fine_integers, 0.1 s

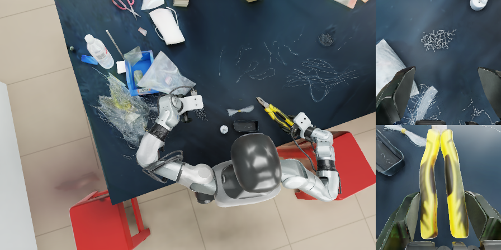R 190 -267 62, 57 48 -66, 64 -77 -1, 51. L 271 144 134, 1 -43 -90, -100 -3 0, 74. Camera 63 186 1041, 16 -3 -99, -12 -99 1
19007,-26698,6166,-24765,-8794,-11075,5116,27064,14388,13387,20104,-19466,4485,7434

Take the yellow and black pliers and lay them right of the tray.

17846,-28831,4651,-25593,-7674,-11301,984,27064,14368,13392,20098,-19472,4479,7468
